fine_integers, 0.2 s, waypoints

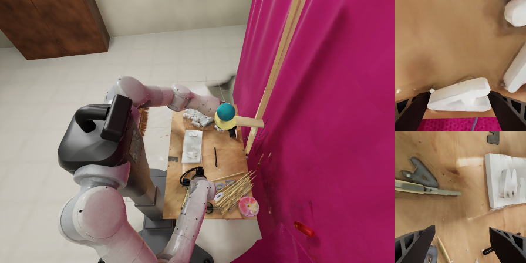R 272 62 102, -5 51 -86, 10 86 51, 56. L 528 407 16, 40 -3 -92, 7 100 0, 60. Camera 256 -292 1060, 1 57 -82, 100 -2 0
27200,6241,10163,-1329,-29533,-8129,5647,52815,40741,1553,894,27276,-173,6049

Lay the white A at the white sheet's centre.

27195,6234,10143,-1354,-29538,-8120,5706,52825,40561,1897,931,27265,-187,4488
